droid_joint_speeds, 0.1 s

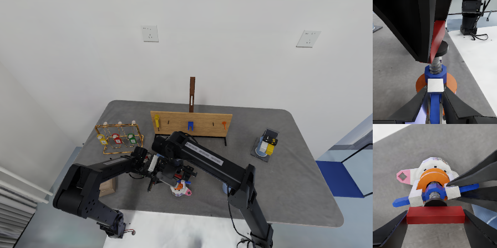R joints 63 122 127 -92 2 -94, 204 56 172, 1 -1 -100, 40 92 0, 58. L joints -11 87 38 -25 73 76, 204 90 119, -13 -95 -30, -99 13 -1, 16. Camera -101 2 845, 67 4 -75, 7 -100 1

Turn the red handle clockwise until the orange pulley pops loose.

[-0.01, 0.01, 0.02, -0.01, 0.00, 1.99, 0.48, 0.00, 0.00, 0.00, 0.00, 0.00, 0.00, 1.00]
